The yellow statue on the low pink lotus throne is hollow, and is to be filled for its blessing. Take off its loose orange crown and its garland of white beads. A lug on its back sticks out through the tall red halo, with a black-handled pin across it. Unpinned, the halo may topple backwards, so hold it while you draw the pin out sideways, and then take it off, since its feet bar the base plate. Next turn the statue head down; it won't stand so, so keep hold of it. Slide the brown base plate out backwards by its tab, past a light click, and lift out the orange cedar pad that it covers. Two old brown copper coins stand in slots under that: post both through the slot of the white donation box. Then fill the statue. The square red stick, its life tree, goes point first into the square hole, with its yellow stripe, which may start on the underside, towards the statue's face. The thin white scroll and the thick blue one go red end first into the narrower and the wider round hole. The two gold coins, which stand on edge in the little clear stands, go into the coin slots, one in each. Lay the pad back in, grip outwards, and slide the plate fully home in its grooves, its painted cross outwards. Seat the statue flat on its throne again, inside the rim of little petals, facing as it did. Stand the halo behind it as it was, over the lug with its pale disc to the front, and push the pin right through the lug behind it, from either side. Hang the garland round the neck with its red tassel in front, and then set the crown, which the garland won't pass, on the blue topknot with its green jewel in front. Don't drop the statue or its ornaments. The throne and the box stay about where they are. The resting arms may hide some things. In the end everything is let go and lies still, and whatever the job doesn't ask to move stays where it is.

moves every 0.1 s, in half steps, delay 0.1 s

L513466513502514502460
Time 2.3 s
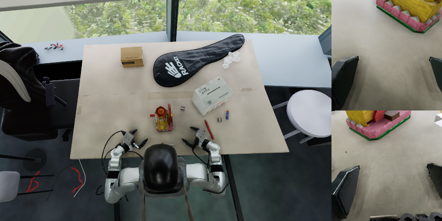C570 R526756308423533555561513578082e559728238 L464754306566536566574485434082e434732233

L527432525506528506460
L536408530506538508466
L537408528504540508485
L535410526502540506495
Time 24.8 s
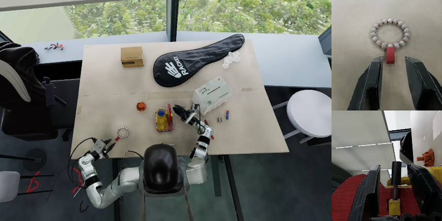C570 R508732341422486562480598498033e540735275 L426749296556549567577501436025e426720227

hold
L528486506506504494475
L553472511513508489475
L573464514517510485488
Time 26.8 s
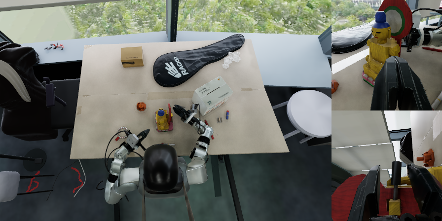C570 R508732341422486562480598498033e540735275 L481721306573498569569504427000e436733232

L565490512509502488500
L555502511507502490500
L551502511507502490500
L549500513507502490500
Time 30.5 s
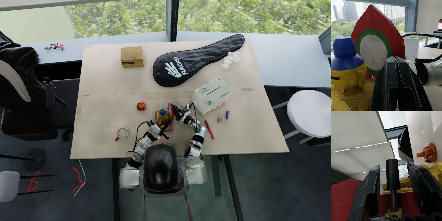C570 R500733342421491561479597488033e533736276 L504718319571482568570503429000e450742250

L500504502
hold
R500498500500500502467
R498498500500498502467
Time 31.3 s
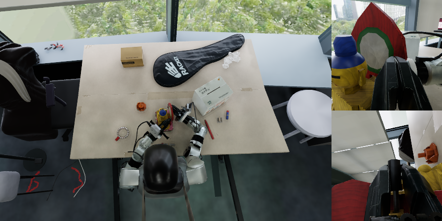C570 R500732342421491561479597488014e533736276 L504719319571483569570503429000e450742251

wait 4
R500502500500500500518
R500502500498500500518
R500502500500500500515
hold
hold
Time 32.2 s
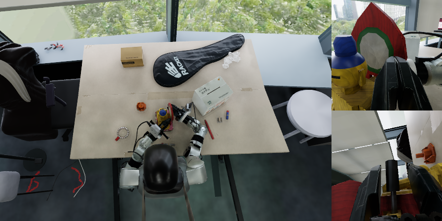C570 R500733343421491561480597488031e533735276 L504719319571483569570503429000e450742250

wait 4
L498500498
L494500496
L492502494
L490500491
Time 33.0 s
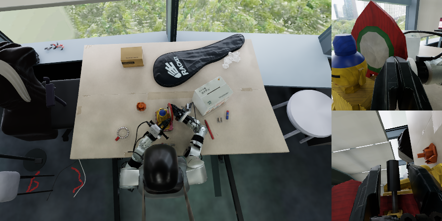C570 R500733342421491561480597488031e533735276 L504720319570483569571503429000e450742250

L493498490
L493496490
L489494485
L483492481
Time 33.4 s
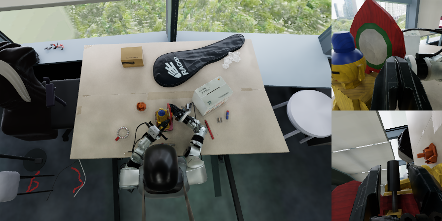C570 R500733342421491561480597488031e533735276 L502720317570484569571503429000e449742248

L481486479508498502540
Re490498503 L479480479514496505540
Re490498503 L487484485512496505540
L494482494522492509524
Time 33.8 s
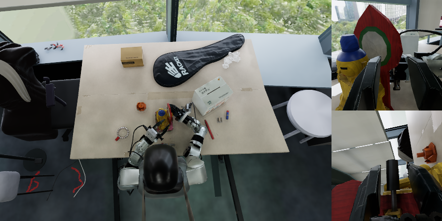C570 R500733342421491561480597488031e532735276 L499719314570482569571508430043e447741245

L502482500529488514510
R498496500 L504482500537486518500
L506486502537486520500
R498496500 L506484500539486522500
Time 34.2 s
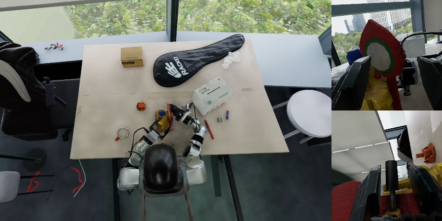C570 R500733342421492561480597487031e532735276 L500715315566475570575530440053e446741246

R498496500 L506484500539486522500
L506484500539484522500
L506486502537484520500
L504492500523490513500
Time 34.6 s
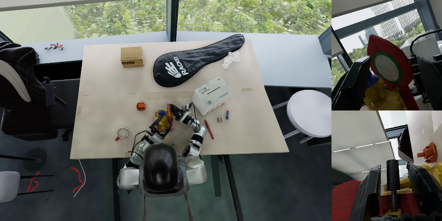C570 R500733342421491561480597488031e532735277 L501713315564468570574551456053e446741247

L502498498512496507500
hold
hold
hold
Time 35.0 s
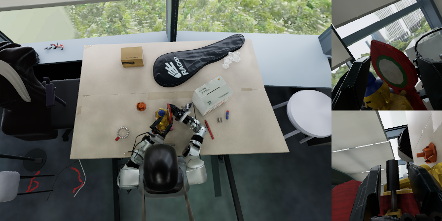C570 R500733342421491561480597488031e532735277 L501712315564467570574553458053e446741248

hold
R498498500500494500500 L510496509
R496496502502490500500 L517494517
R498500502500492500500 L515498517
R496506498 L513502515
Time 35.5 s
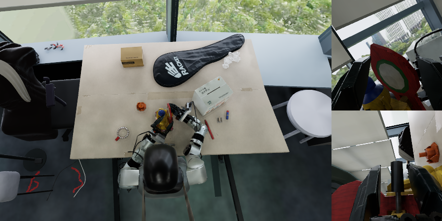C570 R500732343419490558480597489031e533734278 L503711317564466569574554459053e448742251

R498504498 L513500515
L515496515
L510500509
L508500508
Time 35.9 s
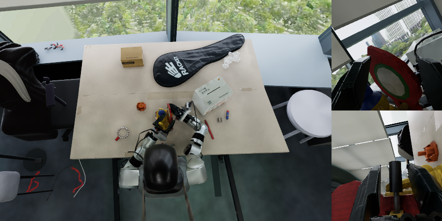C570 R499732343419490558480597488031e533734279 L505711319564466569573554459053e450742253

L507496510
L509496511
L505496510
L501494510
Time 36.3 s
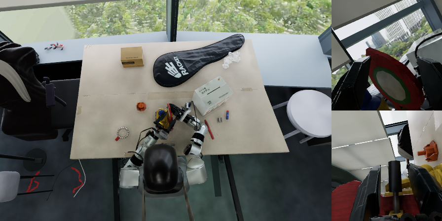C570 R499732342419490557480597488031e533734279 L506711321564466569573554459053e450742255

R500502500500500500468 L500494508
R500502500500500500468 L498496506
R500502500500500500482
R500502500500500500486
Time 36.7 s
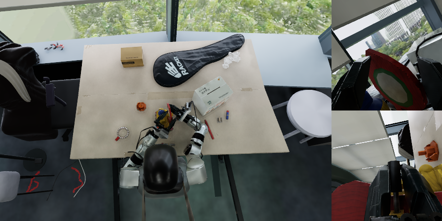C570 R499732343419490557480597488014e533734279 L506710321564467569573555459053e451742256

R500502500500500500486
R500502500500500500486
hold
hold
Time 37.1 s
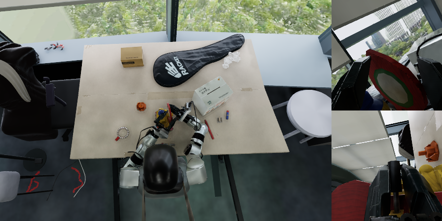C570 R499732343419489557479597489014e533734279 L506710322564467569573554459053e451742256

hold
hold
R499500512502500498490
R497498524504500498490
R496498532506502498490
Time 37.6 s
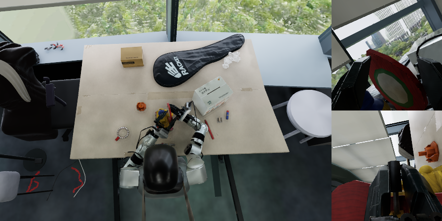C570 R499732344418490557481598490014e534733280 L506710322564467569573554459053e451742256

R496496534508504500490
R496494534510504501490
R496494536508504500490
R494496544506502500490
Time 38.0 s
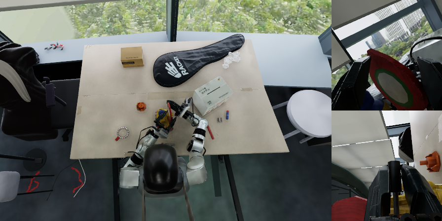C570 R498731351419487557481598495014e537726287 L506710322564467569573554459053e451742256

R493496554
R488498543513502491490
R490504530521506479490
R491492518531506474490
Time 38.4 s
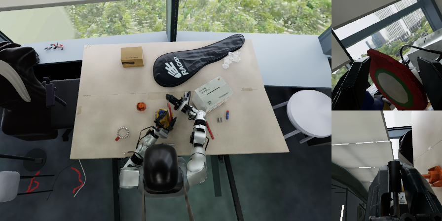C570 R497732357419489557487599501014e539720293 L506710322564467569573554459053e451742256

R493476518538506472490
R499470510540506472490
R506476504538506472490
R510474497540508472490
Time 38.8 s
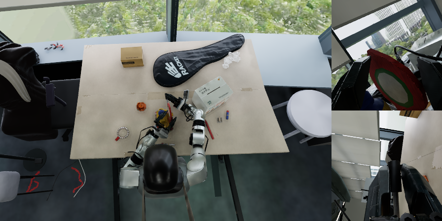C570 R496731358418493557505598520014e538722291 L506710322564467569573554459053e451742256

R514474493540508472490
R521476485540508472490
R525474481540508470490
R533478476538510470490
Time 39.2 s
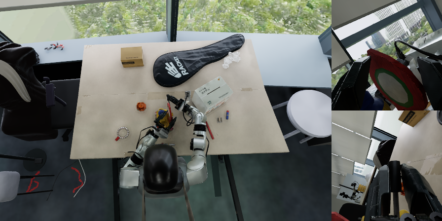C570 R500730355419496559524589539014e541728285 L506710322564467569573554459053e451742256

R536476472538510470490
R542478466538510468490
R546480464538508466490
R552484459534508466490
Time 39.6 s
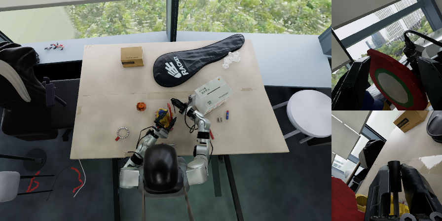C570 R508731348423502563545571553014e547732275 L506710322564467569573554459053e451742256

R556486457532508466490
R561490453530508466490
R567490456530508464490
R550486471523506475490
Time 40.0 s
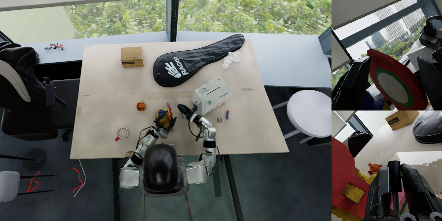C570 R517733340425509566559555560014e553733267 L506710322564467569573554459053e451742256

R552486473519506475490
R562494467518506473490
R562496467516506473490
R562496469514506473490
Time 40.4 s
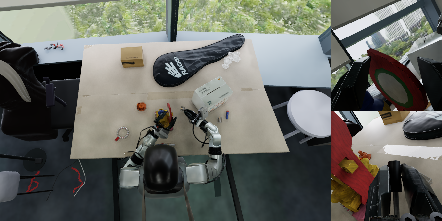C570 R525734334428516567567540562014e559731258 L506710322564467569573554459053e451742256

R570496466514506471490
R570500468512506471490
R572500468510504470490
R576502468506504468490
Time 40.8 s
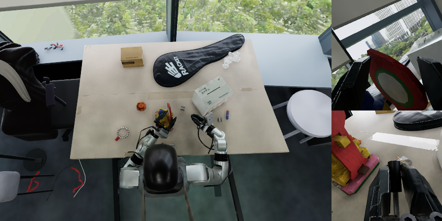C570 R535737328432525569573527563014e564727251 L506710322564467569573554459053e451742256

R580504466506504468490
R582506468504504470490
R586508469500504470490
R590510469498504468490
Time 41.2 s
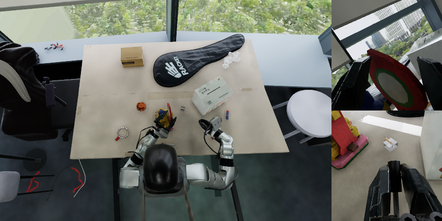C570 R547741321437538568576515563014e567722245 L506710322564467569573554459053e451742256

R590512471494502468490
R592514471492502469490
R594514471490502469490
R569508480495504480490
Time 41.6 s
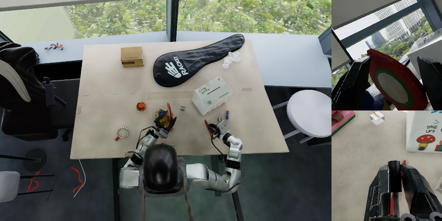C570 R560745315443552564577507563014e570717243 L506710322564467569573554459053e451742256

R569510482493504482490
R575516480489502481490
R587524477485502477490
R561542483491502483490
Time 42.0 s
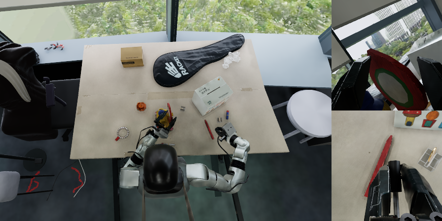C570 R571749312449562559577504563014e571715244 L506710322564467569573554459053e451742256

R537556490497502490490
R520542493
R516528493
R516516497
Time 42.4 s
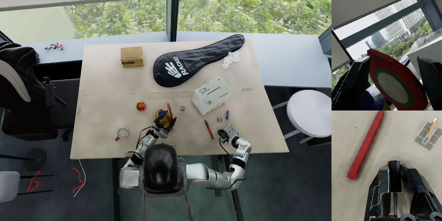C570 R574758311450565557577503564014e571717246 L506710322564467569573554459053e451742256

R514506499
R514500499
R512500495
R514500495
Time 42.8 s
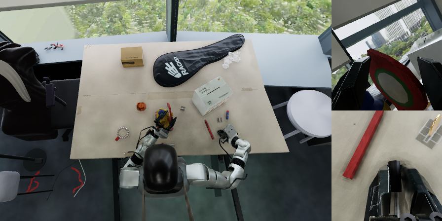C570 R573759311450565558576502565015e571717247 L506710322564467569573554459053e451742256

R514500495500506498514
R514500495500506498514
R512498495500504498511
R508494498
R504494500
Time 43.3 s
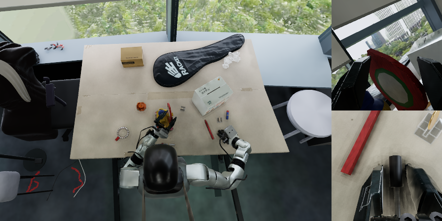C570 R575759310452566558578502563026e571717246 L506710322564467569573554459053e451742256

R502494502
R500496502
R506480492
R513462485
